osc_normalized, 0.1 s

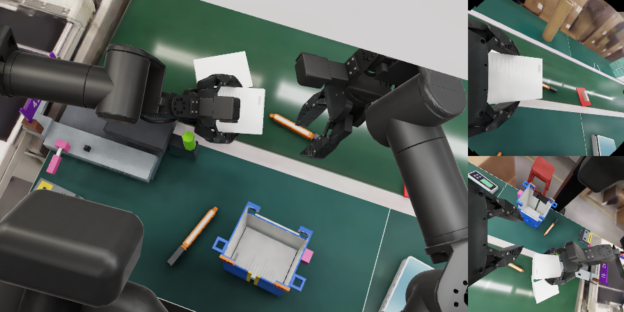R 431 -220 311, -31 35 -88, 90 40 -16, 62. L 505 -68 162, 48 -48 -74, -88 -24 -41, 98. Camera 51 -217 1200, 32 11 -94, 34 -94 0

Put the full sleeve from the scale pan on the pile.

[-0.059, -0.004, 0.019, -0.013, -0.054, 0.095, -0.15, 0.021, 0.069, -0.003, -0.012, 0.104, 0.063, -0.73]
